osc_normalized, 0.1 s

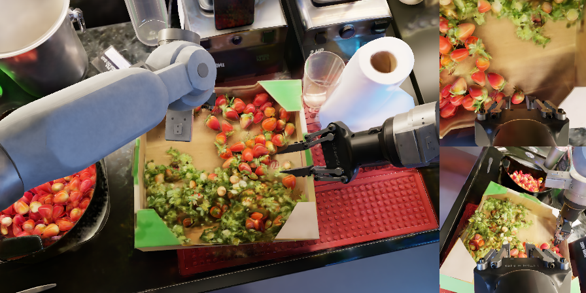R 402 -158 141, 25 71 -66, 94 0 35, 28. L 601 -46 17, 29 -10 -95, 33 95 0, 29. Camera 229 -10 755, 35 -8 -94, -25 -97 -1

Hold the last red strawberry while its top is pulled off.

[0.000, 0.000, 0.000, 0.000, 0.000, 0.000, 0.45, 0.003, -0.001, 0.001, 0.000, 0.000, 0.000, 0.78]
